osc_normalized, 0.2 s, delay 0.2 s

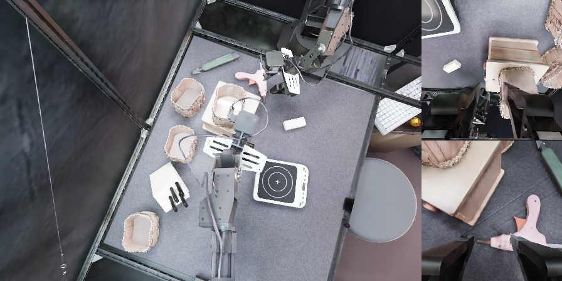R 87 -260 89, 46 29 -84, 44 -90 -7, 47. L 117 -18 200, -4 -54 -84, 100 1 -5, 33. Camera 135 148 914, 7 -20 -98, -94 -35 0

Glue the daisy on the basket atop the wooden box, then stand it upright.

[0.104, -0.067, -0.014, -0.024, 0.003, -0.076, -0.71, 0.121, -0.124, 0.060, 0.008, -0.022, 0.019, -0.20]
